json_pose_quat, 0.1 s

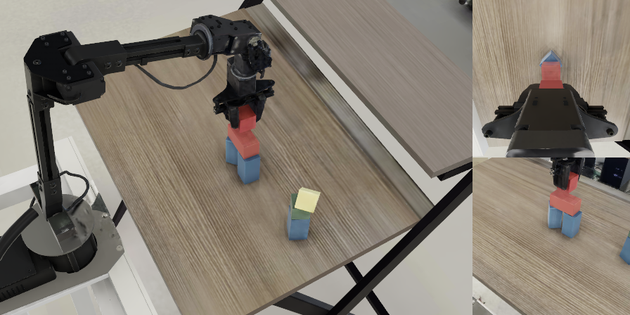R 324 29 129, -2 0 -100, 100 -2 -2, 28. Camera -14 -598 870, 30 57 -76, 89 -45 1
{"arm": {"position": [0.324, 0.029, 0.129], "rotation": [0.005, -0.715, -0.699, 0.007], "gripper": 0.028}}

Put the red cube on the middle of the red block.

{"arm": {"position": [0.324, 0.027, 0.124], "rotation": [0.001, -0.714, -0.700, 0.005], "gripper": 0.000}}
